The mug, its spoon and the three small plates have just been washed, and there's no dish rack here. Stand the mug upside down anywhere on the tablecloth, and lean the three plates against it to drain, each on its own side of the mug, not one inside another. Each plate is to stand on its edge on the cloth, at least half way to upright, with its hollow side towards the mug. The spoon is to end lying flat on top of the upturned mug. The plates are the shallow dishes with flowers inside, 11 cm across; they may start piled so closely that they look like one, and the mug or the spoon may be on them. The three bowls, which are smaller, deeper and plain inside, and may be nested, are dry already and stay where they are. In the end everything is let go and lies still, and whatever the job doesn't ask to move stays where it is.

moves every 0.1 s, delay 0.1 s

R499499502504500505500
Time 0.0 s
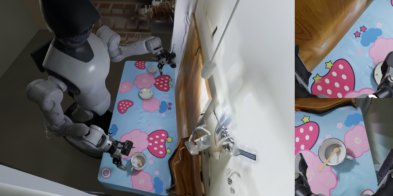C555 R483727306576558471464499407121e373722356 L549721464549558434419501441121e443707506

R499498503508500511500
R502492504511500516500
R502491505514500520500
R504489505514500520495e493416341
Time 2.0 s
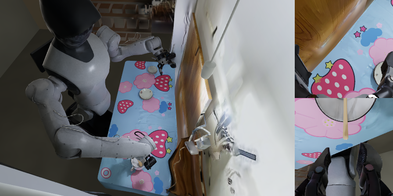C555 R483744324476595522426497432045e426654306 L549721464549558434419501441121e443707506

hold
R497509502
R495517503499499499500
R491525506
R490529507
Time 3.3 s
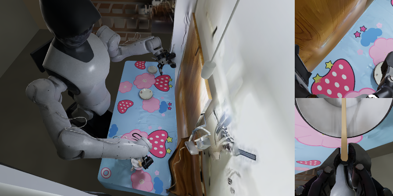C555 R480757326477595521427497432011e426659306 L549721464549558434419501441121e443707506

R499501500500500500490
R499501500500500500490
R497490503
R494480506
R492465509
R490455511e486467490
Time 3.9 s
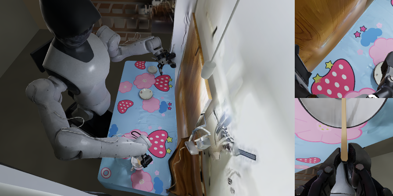C555 R478752328476595521427497432011e424656305 L549721464549558434419501441121e443707506

R492457511e488467493
R493465506
R495477504
R497484503
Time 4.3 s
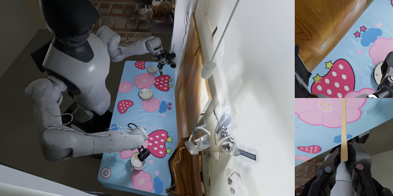C555 R474736332477595521427497431011e420645302 L549721464549558434419501441121e443707506

R498493500
R499498499
hold
hold
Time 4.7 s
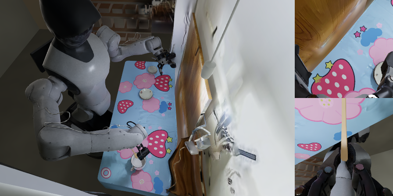C555 R474733333477595521427497431011e419642302 L549721464549558434419501441121e444707507

hold
R501502500500491496490 L500503491502504504500
R503504501500483492490 L499505482504509508500
R504511503500474487490 L494509464506515512500e537470534
R505517503500468483490 L489512452507518516500e549462535
R503525506499469481490 L480516446508519516500
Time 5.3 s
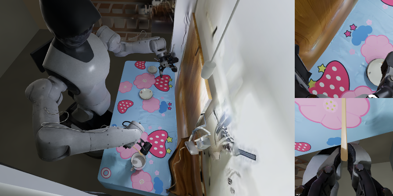C555 R476737333487598515452507413011e418642301 L547723453530566432412492453121e454700514

R503531508499471480490 L478515446508517514500
R500541512497474479490 L475512444507516513500e549476499
R500548512495478478490 L475510445506515512500e549478492
R496556514492483480490 L473511448506514511500
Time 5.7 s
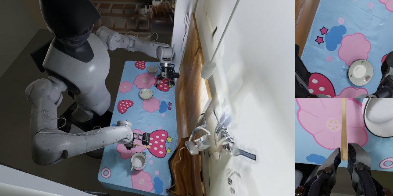C555 R480751336516598509495510401011e413647298 L537729430499576435407476474121e474691516

R495561514489488480490 L472510447505514511500
R491552513493493489490e502541504 L471508445504514511500e534506460
R489541511498497498490e501534505 L471508445504513511500e532503457
R498526503 L469509448504513511500
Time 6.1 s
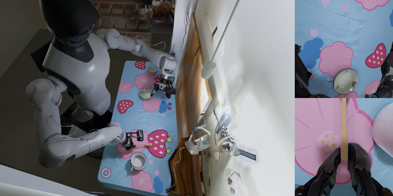C555 R480771339538593501511496401011e413660299 L525733409474579444408462489121e489691502

R499517501 L467508447504513511500
R501510501 L466508448504514512500
R501507501 L465508449504514512500e526487447
R501503501 L471509459505512509500
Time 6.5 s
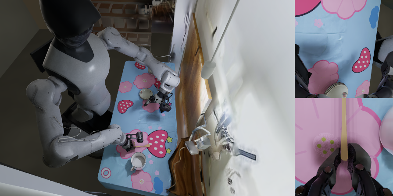C555 R479778340538593500511496401011e414665300 L510737388450575456416446504121e498693481

L476508466504511508500
L483505477503507506500
L490504486502504503500
L496502494
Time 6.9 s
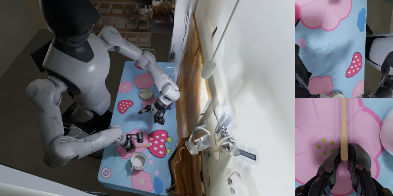C555 R479778340538592501511496401011e414665300 L501740375437570467423437512121e503688465

L498501499e504494498
L500500500e504494500
hold
hold
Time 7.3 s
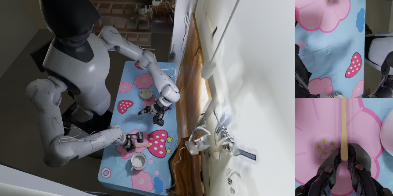C555 R480778340538592501511496401011e414665300 L500740375436570468424436512121e504687464

hold
hold
R500500500500500500524
R500500500500500500524
R500500500500500500518
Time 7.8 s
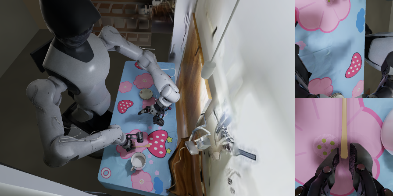C555 R479778340538593501511496401024e414665300 L500740375436570468424436512121e504687463

hold
hold
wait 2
R500496500
R500491500
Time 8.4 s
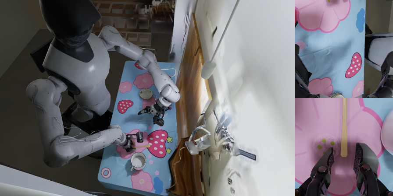C555 R479778340538593501511496401034e414665300 L500740374436570468424436512121e504687463

R500482500
R499476499
R498474499
R497476498
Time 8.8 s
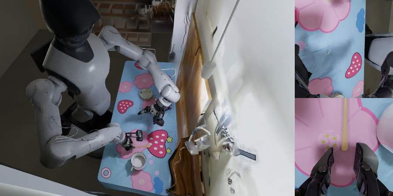C555 R479771340538593501512496401034e413661298 L500740374436570468424436512121e504687463

R497483499
R498488499
R498494499
R500498499e495502498
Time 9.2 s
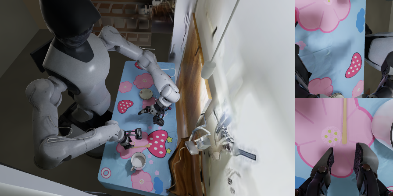C555 R478765340538592501512496401034e410657297 L500740374436570468424436512121e504687463

Re496503499
hold
hold
hold
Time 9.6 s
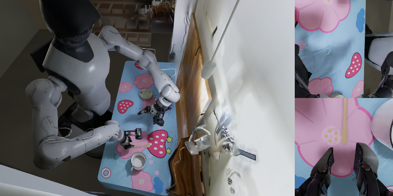C555 R478765340538593501512496401034e408658296 L500740374436570468424436512121e504687463

R490498502501499494500
R481496505501498488500
R458496507503499484500 L499505488498498495500
R446493508505499480500 L497510476497495491500e505493500
R444495502506502484500 L489513460494495487500e502496494
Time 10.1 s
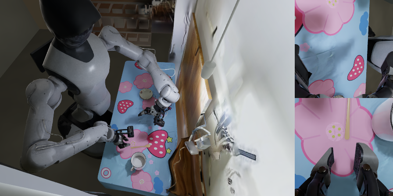C555 R470762342558581504515494401034e395660293 L500742371441572464421440511121e504687463

R453496496506505488500e432507502 L490516452493495483500
R470498493504506492500e452505504 L484513444490495483500
R479501493503506496500 L482513444489495482500
R492500497502503498500 L481512445488495481500
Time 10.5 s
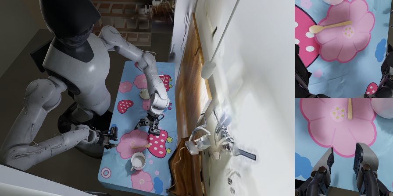C555 R454760341572570505509499400034e372662293 L498748349465579450407463508121e502688457

R496501500 L481512444487495480500
L482510455488497483500e479518479
L484508465490498486500e479517483
L491507478494497491500
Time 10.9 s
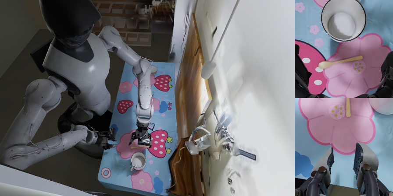C555 R453760340572569505507500400034e370662293 L493752328491574434400492505121e496694449

L492504486496498494500
L497503494498499497500
L497502499
hold
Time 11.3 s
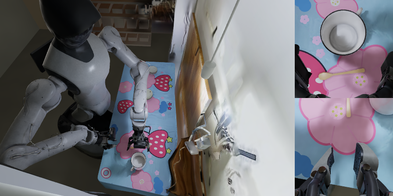C555 R453760341572569505507500400034e370662293 L491753323498571430400500503121e492696446

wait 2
L500508495
L500517490
L500525485
L500529482
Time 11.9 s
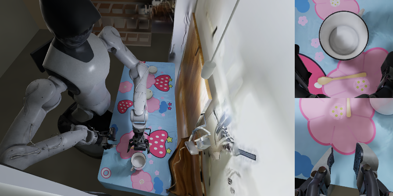C555 R453760341572569505507500400034e370662293 L491757320498571429400500503121e490696443

L500524483
L501517486
L501511488
L501510490
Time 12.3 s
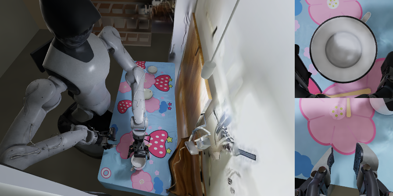C555 R453760341572569505507500400034e370662293 L491766314498571430400499503121e485696433

L501506493
L501504496
L501501498500500499460
L500500499500500500460
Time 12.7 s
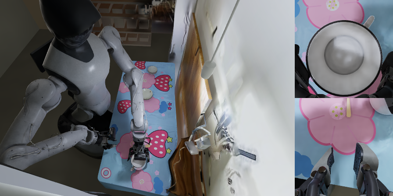C555 R453760341572569505507500400034e370662293 L491769311498571430400500502116e482695429

L500500499500500500460
L500500500500500500460
L500500500500500500460
L500488500
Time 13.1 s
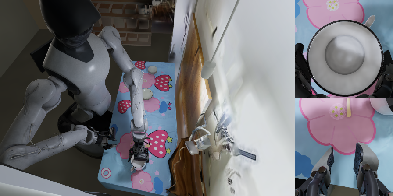C555 R453760341572569505507500400034e370662293 L491769311498571430400500502111e482695429

L500477500
L500469497
L501467496
L501479497
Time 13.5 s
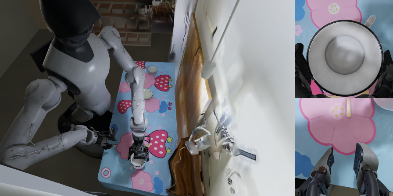C555 R453760341572569505507500400034e370662293 L491761312498572431400500502111e485694432

L501491498
L500498499
L500498499
L500498499
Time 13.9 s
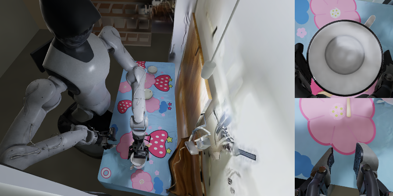C555 R453760341572569505507500400034e370662293 L491758311498571430400500503111e487694433

L500498499
L500498499
L500498499
L500498499
L500498499
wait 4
L507499504500505492490
L515498508501510484490
L523497515502515474490
L526495520502519468490
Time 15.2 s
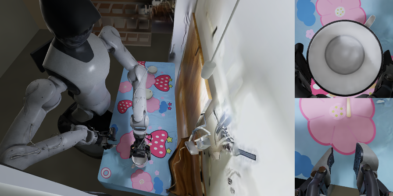C555 R453760341572569505507500400034e370662293 L495757313503572430402516513111e490692435

L523495524502520466490
L521495525501520465490
L515495526501519466490
L512495528501518466490e517491526
